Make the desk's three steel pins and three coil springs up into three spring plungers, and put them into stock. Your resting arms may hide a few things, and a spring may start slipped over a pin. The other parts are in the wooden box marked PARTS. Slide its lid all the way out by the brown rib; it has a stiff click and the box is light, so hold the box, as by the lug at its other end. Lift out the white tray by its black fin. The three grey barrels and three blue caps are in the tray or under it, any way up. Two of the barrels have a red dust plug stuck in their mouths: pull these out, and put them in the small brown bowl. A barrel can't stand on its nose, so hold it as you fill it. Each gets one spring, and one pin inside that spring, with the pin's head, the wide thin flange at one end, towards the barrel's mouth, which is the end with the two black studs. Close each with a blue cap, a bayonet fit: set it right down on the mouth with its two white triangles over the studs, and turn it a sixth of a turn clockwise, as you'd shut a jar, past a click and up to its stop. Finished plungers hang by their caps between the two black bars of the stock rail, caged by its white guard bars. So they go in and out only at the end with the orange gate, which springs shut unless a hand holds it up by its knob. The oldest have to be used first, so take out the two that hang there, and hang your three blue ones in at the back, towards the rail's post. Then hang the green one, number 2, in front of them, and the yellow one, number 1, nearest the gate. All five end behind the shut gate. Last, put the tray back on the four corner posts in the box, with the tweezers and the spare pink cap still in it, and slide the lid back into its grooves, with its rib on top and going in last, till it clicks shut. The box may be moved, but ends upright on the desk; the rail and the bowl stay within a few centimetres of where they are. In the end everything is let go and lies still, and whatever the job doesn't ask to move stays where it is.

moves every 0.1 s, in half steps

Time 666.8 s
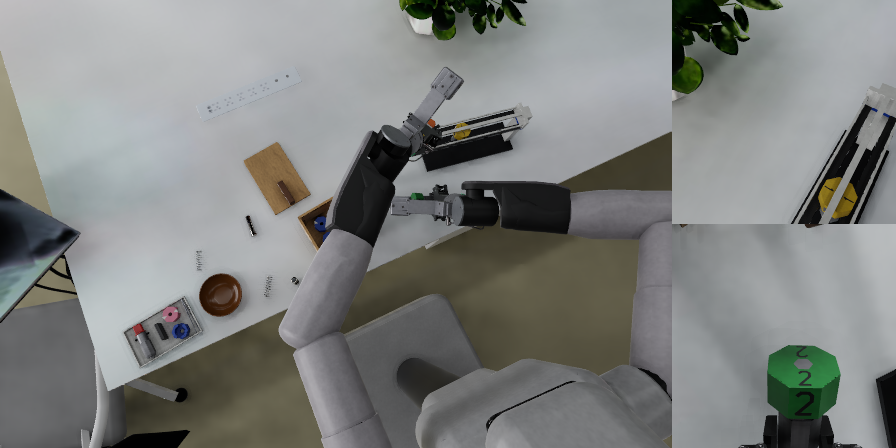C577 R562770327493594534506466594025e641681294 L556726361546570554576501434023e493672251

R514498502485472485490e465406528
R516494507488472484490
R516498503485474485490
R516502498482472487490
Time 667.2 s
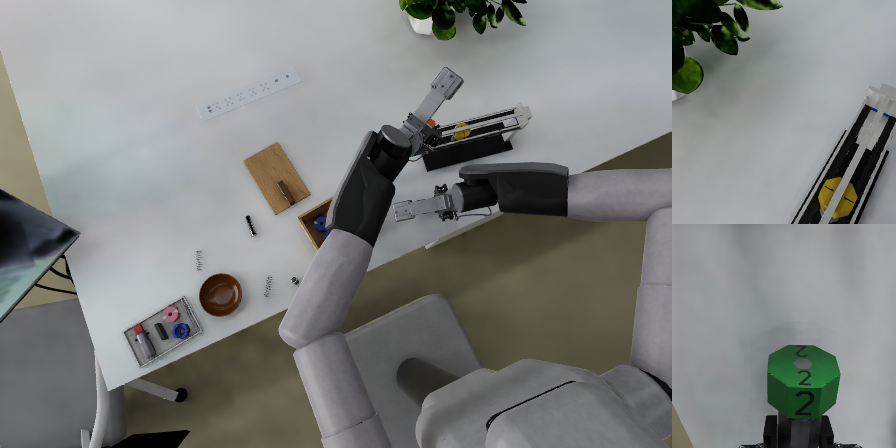C577 R566771324498599517480483597025e634665298 L556726361546570554576501434023e493672251

R516502498481472489490
R518502499483472490490
R513510499486478492490
R510516502492488494490
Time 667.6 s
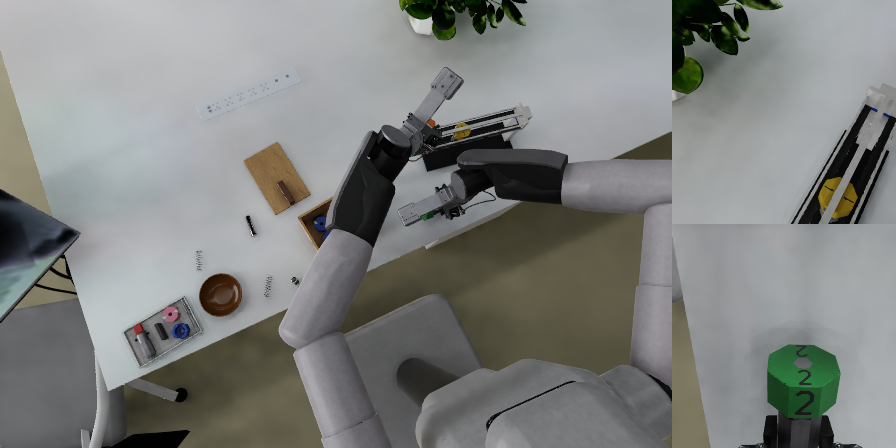C577 R569773323502600504463497593025e630660299 L556726361546570554576501434023e493672251

R506516501495490496490
R503512497495492498490
R501512498
R501514503
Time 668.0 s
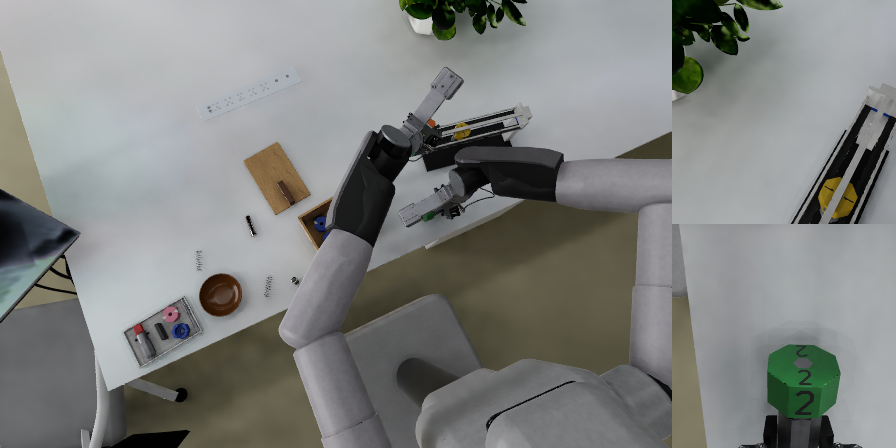C577 R569775323503600501459500591025e628661300 L556726361546570554576501434023e493672251

R503516499e503520499
R501516498e504522500
R499510497
hold
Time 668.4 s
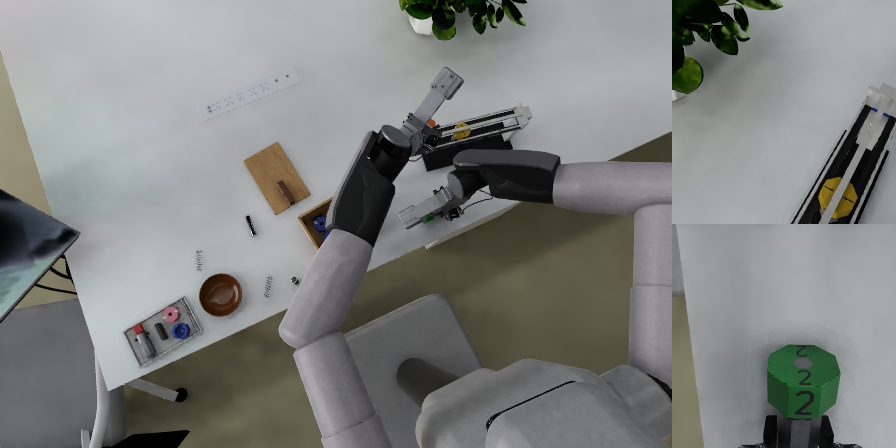C577 R569778323503600501459500591025e628663300 L556726361546570554576501434023e493672251

hold
hold
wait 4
R500500500500500500520
R500500500500500500520
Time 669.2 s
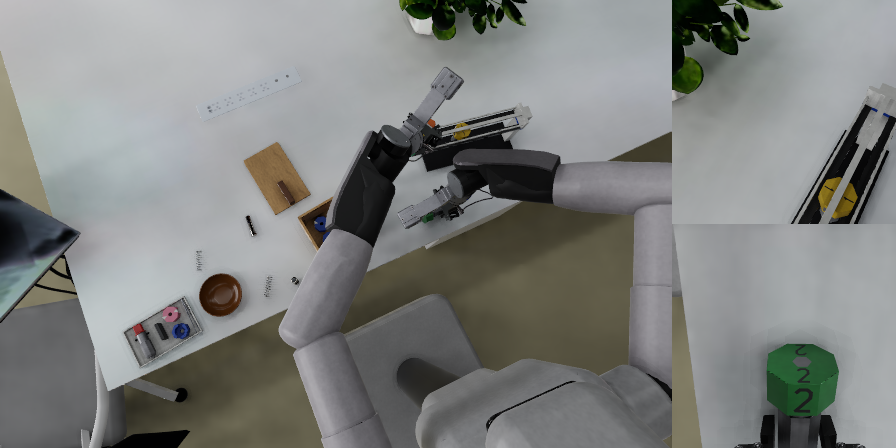C577 R569777323503600501459500591034e628663300 L556726361546570554576501434023e493672251

R500500500500500500514
hold
hold
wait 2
R500486500
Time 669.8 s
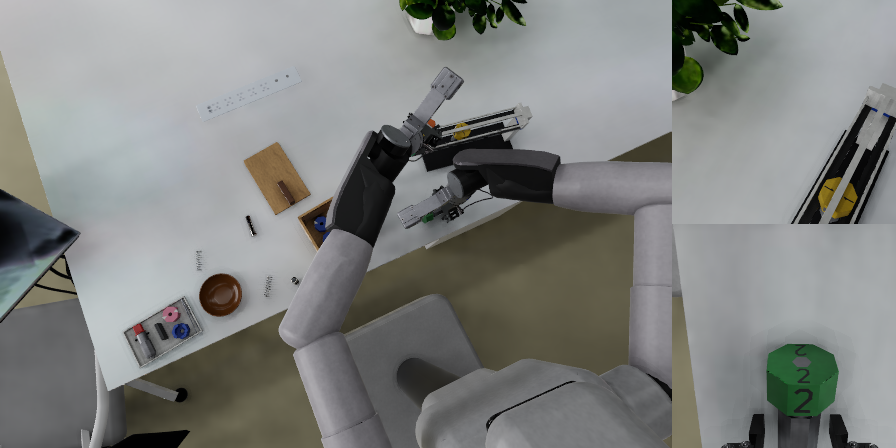C577 R569777323503600501459500591042e628663300 L556726361546570554576501434023e493672251

R500470500
R500452504506506501500
R501440507510510502500
R500458509515516507500
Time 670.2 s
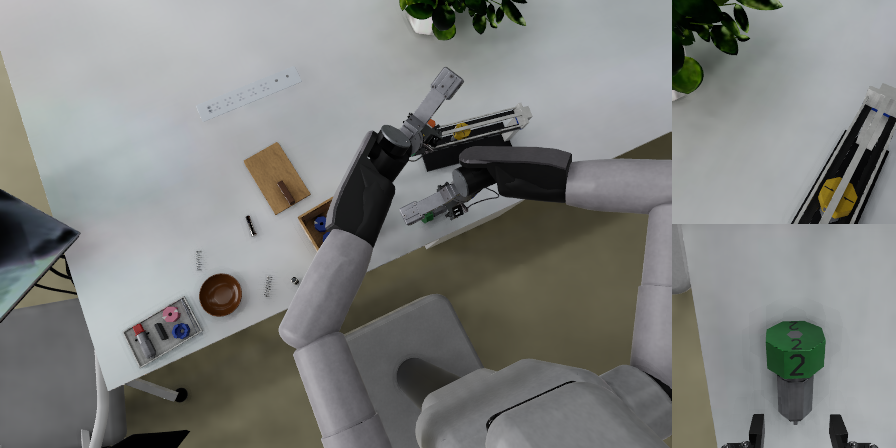C577 R570768324503600507465495593042e632660299 L556726361546570554576501434023e493672251

R502480516520524509500
R507496508519528511500
R508498506518526513500
R509500504518526513500
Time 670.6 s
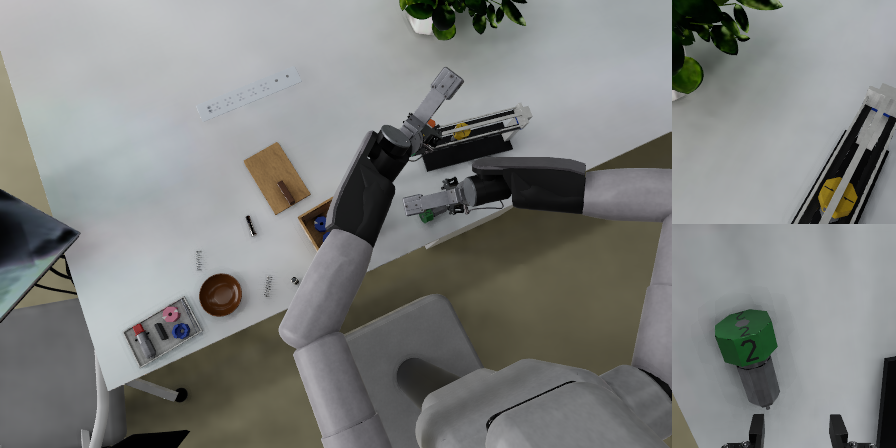C577 R571766329498597523485477596042e641664296 L556726361546570554576501434023e493672251

R508500506518526514500
R509502504517526516500
R510502507518526514500
R509502504515526515500
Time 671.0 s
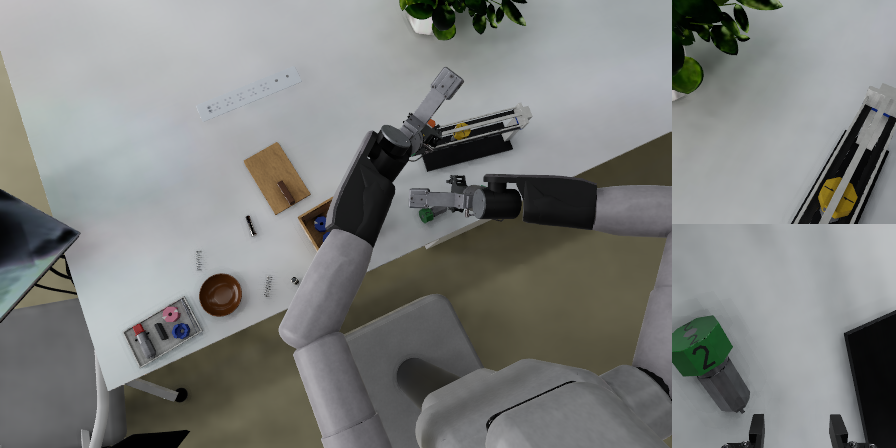C577 R572765332493592539507462592042e649673292 L556726361546570554576501434023e493672251

R507502503516524518500e529530478
R511502505516524518500e526520481
R510500507516524518500
R509500509517524521500
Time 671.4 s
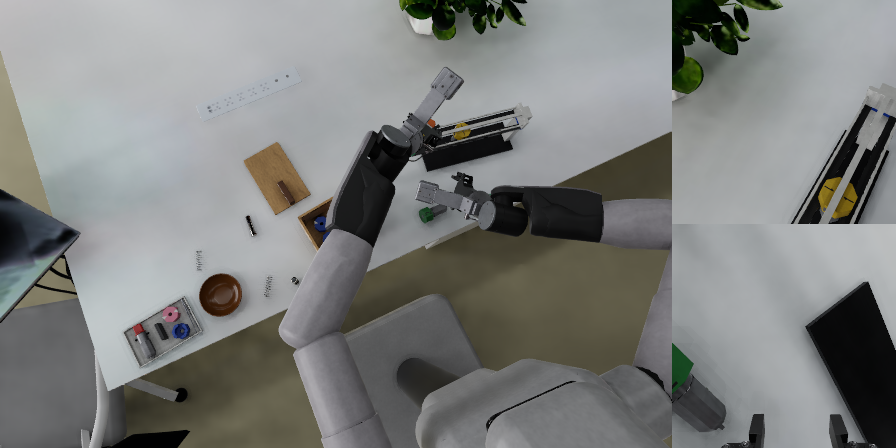C577 R574764335489584553530452583042e655679288 L556726361546570554576501434023e493672251

R508502506516522523500
R511502505514522522500
R510502507514522522500
R510502507516520523500
